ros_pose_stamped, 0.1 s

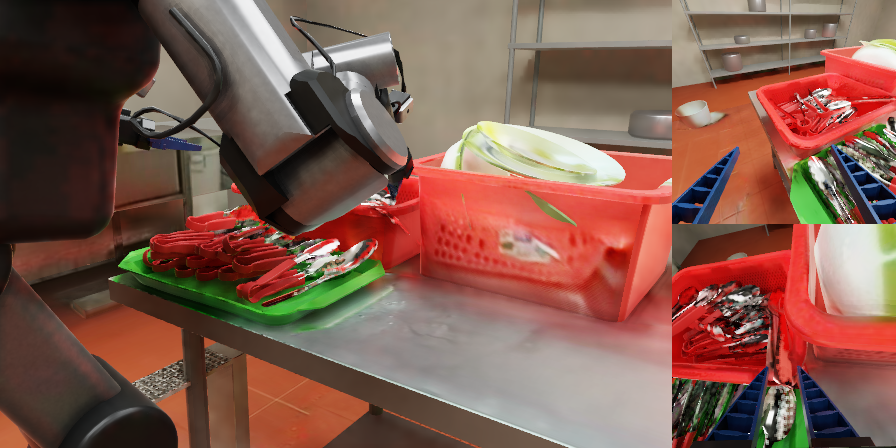R 472 -80 153, 64 35 -68, 30 -93 -19, 33. L 342 318 203, 94 -24 -25, -25 -97 1, 101. Camera -234 -723 352, 66 71 -26, 73 -68 0
right_pose: {position: {x: 0.4722, y: -0.0796, z: 0.1533}, orientation: {x: -0.911, y: -0.104, z: -0.369, w: 0.149}}
right_gripper: {position: 0.0326}
left_pose: {position: {x: 0.3423, y: 0.3185, z: 0.2032}, orientation: {x: 0.785, y: -0.098, z: 0.606, w: 0.081}}
left_gripper: {position: 0.1010}

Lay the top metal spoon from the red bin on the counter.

right_pose: {position: {x: 0.4721, y: -0.0782, z: 0.1466}, orientation: {x: -0.912, y: -0.105, z: -0.367, w: 0.149}}
